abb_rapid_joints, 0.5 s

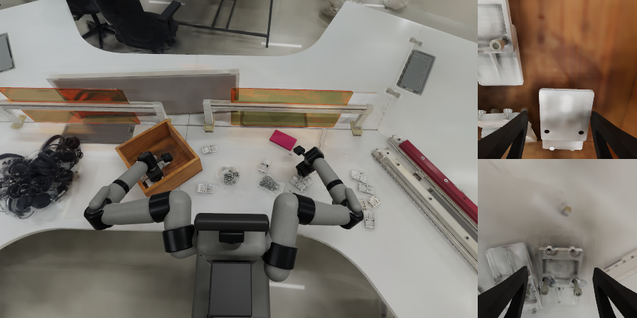R joints -20 63 -25 -106 20 68 -40, 425 -355 45, 10 7 -99, 56 -83 0, 57. L joints -18 78 -30 -116 7 56 -54, 372 392 56, -1 0 -100, -77 -63 0, 57. Camera -163 -9 1229, 48 -1 -88, 2 -100 2
T_ROB_R: MoveAbsJ [-20.4,62.8,-25.3,-106.5,20.2,67.8,-39.5], vmax, fine, tool0;
T_ROB_R: g_MoveTo 57.4;
T_ROB_L: MoveAbsJ [-18.2,77.5,-29.9,-115.8,7.0,55.6,-54.1], vmax, fine, tool0;
T_ROB_L: g_MoveTo 56.6;

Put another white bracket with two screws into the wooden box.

T_ROB_R: MoveAbsJ [-18.6,60.7,-25.8,-104.1,18.3,65.5,-38.1], vmax, fine, tool0;
T_ROB_R: g_MoveTo 57.2;
T_ROB_L: MoveAbsJ [-18.3,77.4,-29.9,-115.7,6.9,55.6,-54.1], vmax, fine, tool0;
T_ROB_L: g_MoveTo 57.7;
